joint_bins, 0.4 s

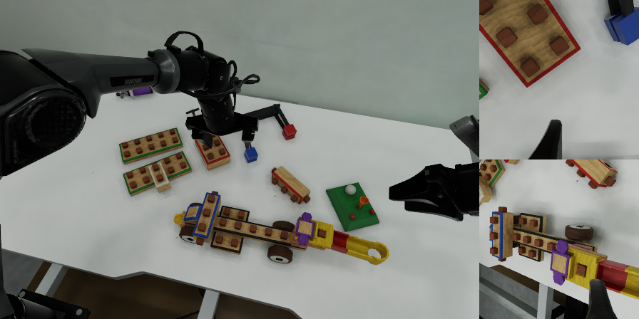R joints -14 95 -51 47 63 -45, 289 -234 225, 14 63 -76, 9 -78 -62, 41. L joints -24 125 -90 -3 49 -29, 411 84 133, 13 -13 -98, 6 -99 14, 77. Camera 21 -22 643, 56 12 -82, 21 -98 0

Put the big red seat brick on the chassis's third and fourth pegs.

128 128 128 128 128 128 106 140 154 90 137 154 81 200
